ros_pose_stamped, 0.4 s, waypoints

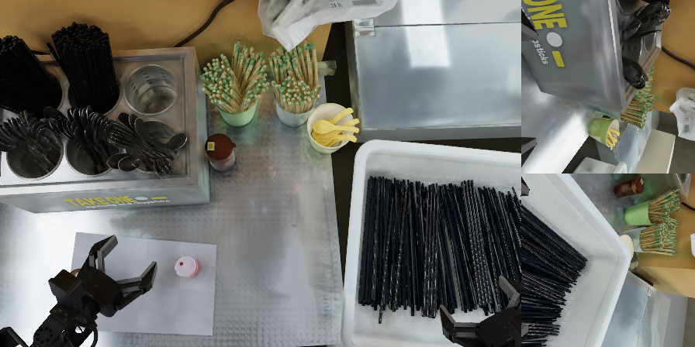R 256 -438 248, 76 28 -59, 37 -93 3, 107. L 355 139 179, 73 -57 -38, -56 -81 16, 88. Camera 273 -88 1159, 22 -1 -98, -6 -100 0
right_pose: {position: {x: 0.2558, y: -0.4375, z: 0.2483}, orientation: {x: -0.874, y: -0.177, z: -0.448, w: 0.072}}
right_gripper: {position: 0.1066}
left_pose: {position: {x: 0.3551, y: 0.1392, z: 0.1793}, orientation: {x: 0.806, y: -0.205, z: 0.507, w: 0.225}}
left_gripper: {position: 0.0878}

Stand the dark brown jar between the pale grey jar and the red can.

left_pose: {position: {x: 0.3151, y: 0.2820, z: 0.1889}, orientation: {x: 0.830, y: -0.289, z: 0.443, w: 0.178}}
left_gripper: {position: 0.0877}
